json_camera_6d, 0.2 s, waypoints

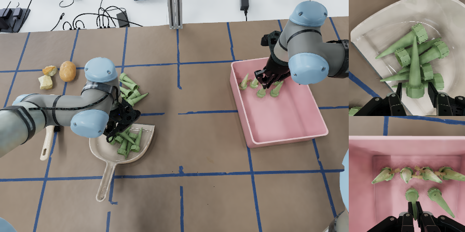R 336 -114 819, 4 42 91, 99 -12 2, 10. L -205 48 821, -7 53 85, -65 62 -44, 48. Camera 797, -5 -41 -91
{"right": {"position": [0.336, -0.114, 0.819], "rotation": [-0.120, -0.899, 0.421, 0.992, -0.124, 0.018], "gripper": 0.010}, "left": {"position": [-0.205, 0.048, 0.821], "rotation": [0.759, 0.577, -0.301, -0.648, 0.624, -0.438], "gripper": 0.048}}

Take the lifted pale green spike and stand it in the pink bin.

{"right": {"position": [0.336, -0.111, 0.822], "rotation": [-0.119, -0.898, 0.423, 0.992, -0.123, 0.018], "gripper": 0.032}, "left": {"position": [-0.205, 0.049, 0.822], "rotation": [0.757, 0.579, -0.303, -0.650, 0.620, -0.439], "gripper": 0.000}}
